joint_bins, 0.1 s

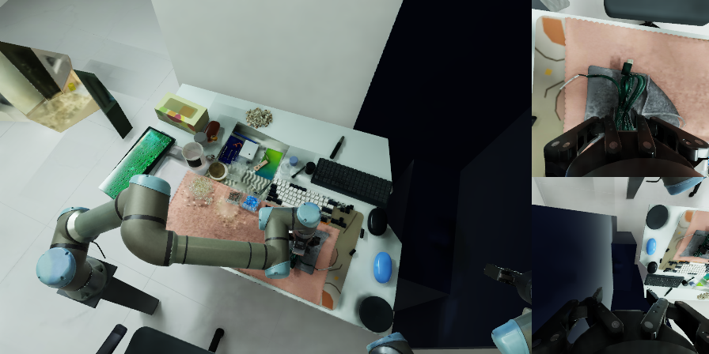R joints 44 -128 110 -95 -72 -42, 367 -652 441, 48 -3 -88, 0 100 -4, 88. L joints 19 -37 56 -110 -90 -73, 395 -128 37, -1 1 -100, -5 100 1, 35. Camera -6 -126 1307, 44 15 -88, 33 -94 0

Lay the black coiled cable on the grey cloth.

128 128 128 128 128 128 255 128 128 128 128 128 128 0
